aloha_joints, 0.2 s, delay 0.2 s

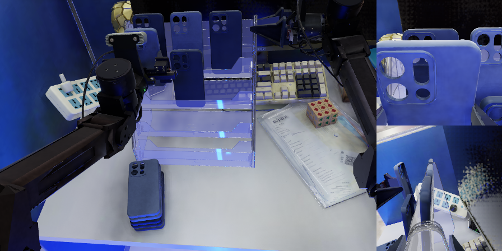R joints 10 167 179 3 -76 31, 578 -32 301, 6 100 5, 95 -5 -30, 41. L joints -15 90 63 24 -13 -1, 498 215 296, 100 -3 -8, -3 -100 0, 71. Camera -121 2 766, 65 15 -74, 9 -99 -12
[-0.255, 1.574, 1.093, 0.418, -0.222, -0.023, 0.81, 0.182, 2.917, 3.126, 0.055, -1.331, 0.536, 0.47]

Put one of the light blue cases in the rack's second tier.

[-0.251, 1.596, 1.066, 0.415, -0.220, -0.038, 0.66, 0.182, 2.917, 3.126, 0.055, -1.331, 0.536, 0.29]
